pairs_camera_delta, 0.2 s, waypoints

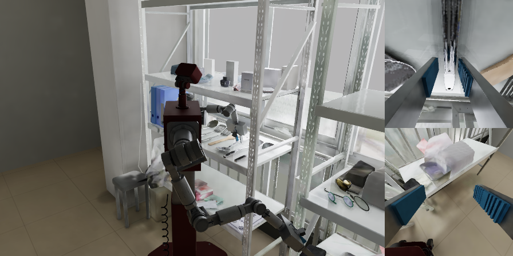R 502 526 1274, 74 63 23, 1 33 -95, 74. L 342 89 2104, 25 79 56, -73 -23 65, 30. Base. Head 50 46. Camera 825, 0 -94 -34

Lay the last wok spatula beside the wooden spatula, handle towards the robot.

R: rotation rx=+0.0 ry=+0.0 rz=+0.0 | L: position x=+0 y=+1 z=+3 rotation rx=-0.2 ry=+0.3 rz=+0.1 grip=-1 | base forward=+0 left=+0 turn_left=+0.0 | head pan=-0.1 tilt=+0.0
